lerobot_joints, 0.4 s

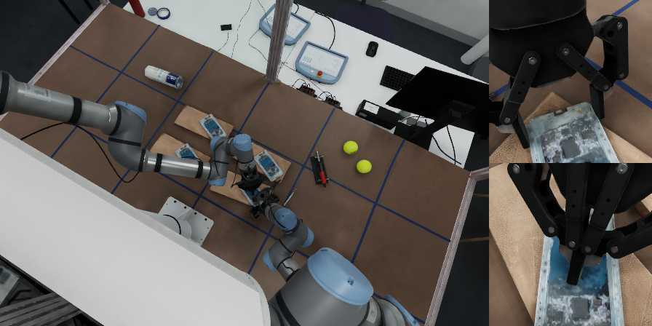R joints 22 -93 103 -33 102 15, 317 -285 29, 18 39 -91, 91 -42 0, 81. L joints -25 -166 -32 -139 -138 50, 340 -234 44, -42 -41 -81, -70 72 0, 0. Camera 143 -292 1247, 25 13 -96, 48 -88 0
{"right_j1.pos": 22.4, "right_j2.pos": -92.8, "right_j3.pos": 103.2, "right_j4.pos": -32.8, "right_j5.pos": 101.8, "right_j6.pos": 14.8, "right_grip.pos": 93, "left_j1.pos": -24.8, "left_j2.pos": -166.0, "left_j3.pos": -31.8, "left_j4.pos": -139.4, "left_j5.pos": -138.1, "left_j6.pos": 49.7, "left_grip.pos": 0}

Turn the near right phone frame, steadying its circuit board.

{"right_j1.pos": 22.3, "right_j2.pos": -92.9, "right_j3.pos": 103.2, "right_j4.pos": -32.5, "right_j5.pos": 101.2, "right_j6.pos": 14.7, "right_grip.pos": 100, "left_j1.pos": -24.8, "left_j2.pos": -166.0, "left_j3.pos": -31.8, "left_j4.pos": -139.5, "left_j5.pos": -138.1, "left_j6.pos": 49.7, "left_grip.pos": 0}
